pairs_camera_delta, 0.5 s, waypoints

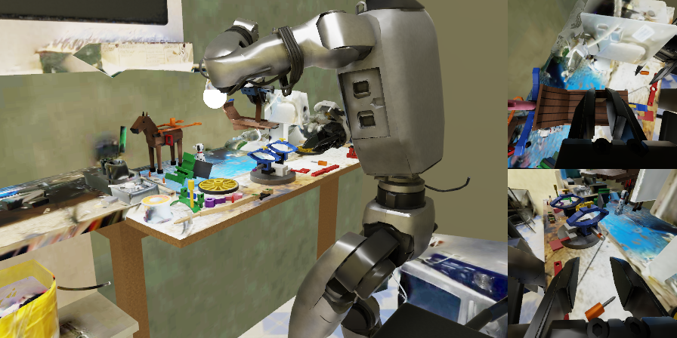R 144 -55 1042, -84 43 -35, -48 -24 85, 37. L 13 -162 994, 22 48 85, 92 18 -35, 12. Camera 302, 0 -96 -29

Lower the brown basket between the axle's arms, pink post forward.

R: position x=+0 y=+0 z=+0 grip=+1 | L: position x=+34 y=+22 z=-51 rotation rx=-0.8 ry=+6.8 rz=-1.6 grip=-12
